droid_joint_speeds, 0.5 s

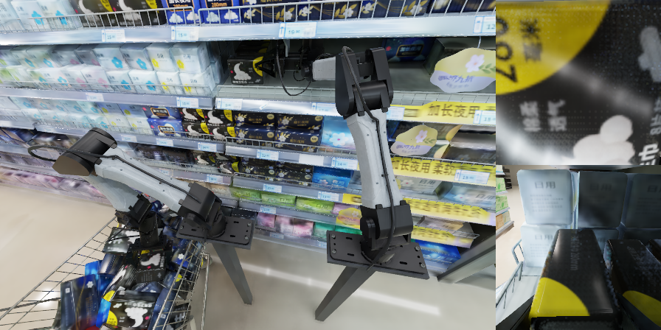R joints 19 139 115 22 -68 -5, 521 147 88, 6 100 -1, 100 -5 5, 47. L joints 86 148 49 5 -32 57, -70 461 -357, -53 0 -85, 40 -88 -25, 97. Camera -244 2 404, 65 21 -73, 20 -97 -10

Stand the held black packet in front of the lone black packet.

[0.00, 0.01, 0.01, 0.03, 0.01, 0.01, 0.97, 0.00, 0.00, 0.00, 0.00, 0.00, 0.00, 0.00]
